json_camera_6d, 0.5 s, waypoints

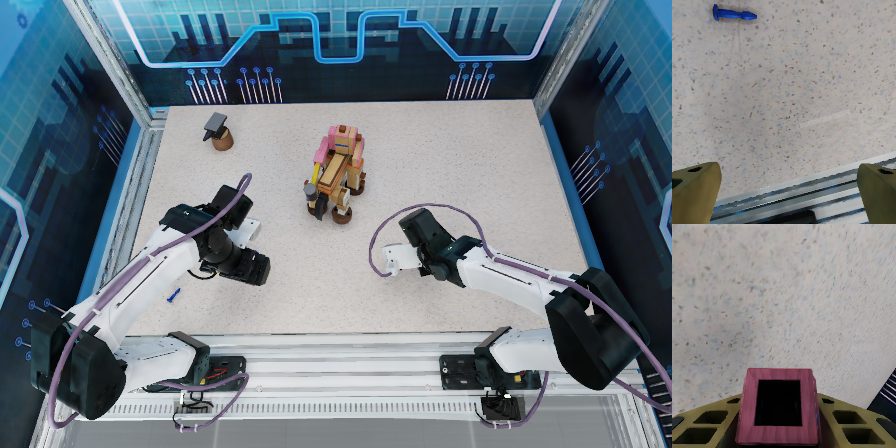R 201 46 971, 5 -12 99, -27 -96 -11, 32. L -196 99 882, 11 39 91, 96 20 -20, 75. Camera 933, -2 -49 -87
{"right": {"position": [0.201, 0.046, 0.971], "rotation": [-0.962, 0.260, 0.078, -0.267, -0.958, -0.106], "gripper": 0.032}, "left": {"position": [-0.196, 0.099, 0.882], "rotation": [0.263, -0.898, 0.353, 0.958, 0.201, -0.203], "gripper": 0.075}}

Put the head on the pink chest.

{"right": {"position": [0.114, 0.110, 0.929], "rotation": [-0.632, 0.767, 0.108, -0.758, -0.642, 0.116], "gripper": 0.018}, "left": {"position": [-0.196, 0.099, 0.882], "rotation": [0.263, -0.898, 0.353, 0.958, 0.201, -0.203], "gripper": 0.076}}
